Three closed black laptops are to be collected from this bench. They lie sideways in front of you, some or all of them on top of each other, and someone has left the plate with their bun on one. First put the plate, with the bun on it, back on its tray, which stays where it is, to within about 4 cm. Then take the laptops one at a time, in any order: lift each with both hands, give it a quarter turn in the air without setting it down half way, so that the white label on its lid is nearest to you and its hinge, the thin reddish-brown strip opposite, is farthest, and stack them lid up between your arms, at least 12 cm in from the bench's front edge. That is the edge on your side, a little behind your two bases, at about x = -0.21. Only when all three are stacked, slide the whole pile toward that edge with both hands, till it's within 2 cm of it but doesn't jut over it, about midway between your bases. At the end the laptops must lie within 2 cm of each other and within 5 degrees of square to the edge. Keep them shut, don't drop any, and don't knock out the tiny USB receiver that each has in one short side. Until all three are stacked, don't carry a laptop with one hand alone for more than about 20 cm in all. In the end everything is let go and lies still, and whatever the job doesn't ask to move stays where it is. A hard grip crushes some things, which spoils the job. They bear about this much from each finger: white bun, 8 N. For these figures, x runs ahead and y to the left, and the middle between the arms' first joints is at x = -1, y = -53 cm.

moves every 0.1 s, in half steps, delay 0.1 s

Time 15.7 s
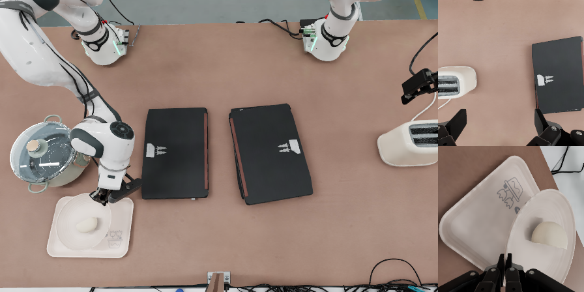C570 R390746277458577453447437443006e368627392 L617637322501600499400501501089e624595437

R497566481501504504494
R502550487498502504494
R504534486497502505494
R504524486494502505494
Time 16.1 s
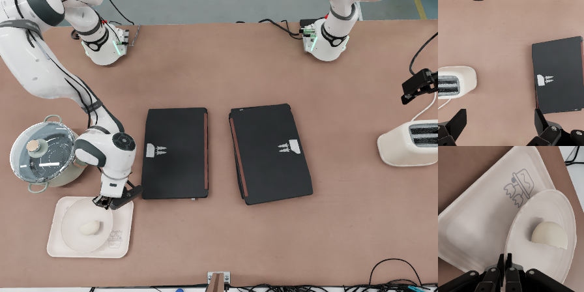C570 R390756277458579456446439442006e368634388 L617637322501600499400501501089e624595437

R502522485494502505494
R501524486494502505494
R501520486494502505494
R499514487493502504494
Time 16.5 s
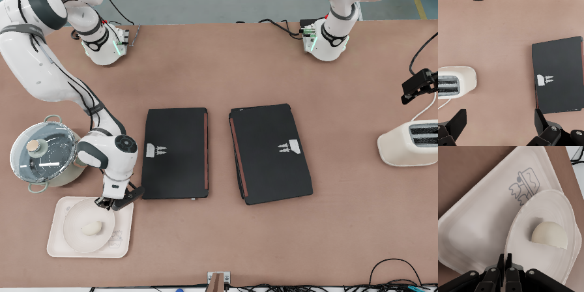C570 R390758276457579456446439442006e369635387 L617637322501600499400501501089e624595437

R499506487491502505514
R499502487491502505509
R499500487491502505510
R499498487493502504500
